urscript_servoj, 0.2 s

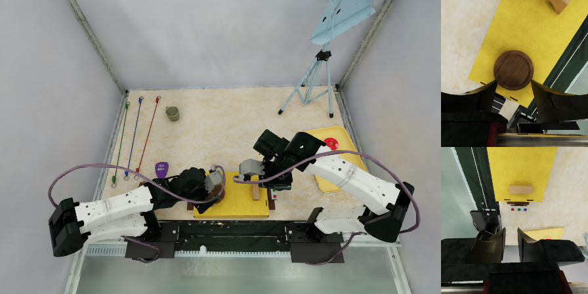R joints 53 71 74 -84 -6 -37, 121 -154 206, -1 21 -98, 100 0 -1, 27. L joints -61 54 30 -26 0 0, 123 93 87, 30 -57 -76, -87 -48 1, 80. Camera -162 0 960, 50 4 -87, 1 -100 -4
servoj([0.9234, 1.2388, 1.2995, -1.4675, -0.1066, -0.6375]) # right
rq_move(179) # right
servoj([-1.0586, 0.9377, 0.5236, -0.4579, 0.0021, 0.0087]) # left
rq_move(27) # left

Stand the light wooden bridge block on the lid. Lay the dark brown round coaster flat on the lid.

servoj([0.9342, 1.2451, 1.3270, -1.4867, -0.0940, -0.6355]) # right
rq_move(182) # right
servoj([-1.0608, 0.9558, 0.5018, -0.3931, -0.0309, -0.0102]) # left
rq_move(48) # left
